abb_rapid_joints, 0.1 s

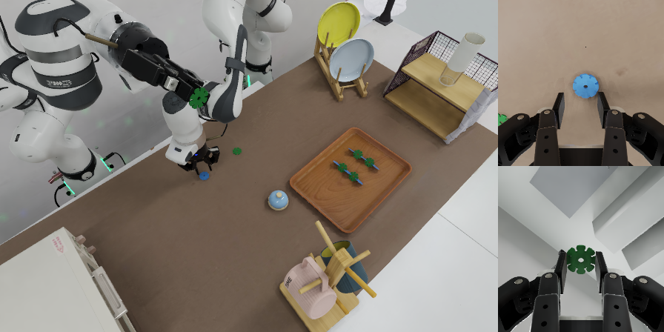R joints 42 -29 -15 -118 -108 154 -124, 561 -212 624, 100 5 6, 1 72 -69, 32. L joints -60 23 -8 -107 8 125 -42, 315 -104 33, 1 9 -100, -41 -91 -9, 42. Camera 877 -376 957, -42 36 -83, 65 76 -1
T_ROB_R: MoveAbsJ [41.6,-28.5,-15.4,-118.5,-108.2,153.8,-124.0], vmax, fine, tool0;
T_ROB_R: g_MoveTo 31.9;
T_ROB_L: MoveAbsJ [-59.8,22.6,-7.6,-107.1,8.1,125.5,-41.8], vmax, fine, tool0;
T_ROB_L: g_MoveTo 42.0;

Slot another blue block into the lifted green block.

T_ROB_R: MoveAbsJ [41.6,-28.2,-15.0,-117.7,-105.6,153.9,-127.4], vmax, fine, tool0;
T_ROB_R: g_MoveTo 0.2;
T_ROB_L: MoveAbsJ [-60.2,23.5,-7.3,-106.9,9.5,127.3,-41.9], vmax, fine, tool0;
T_ROB_L: g_MoveTo 41.4;
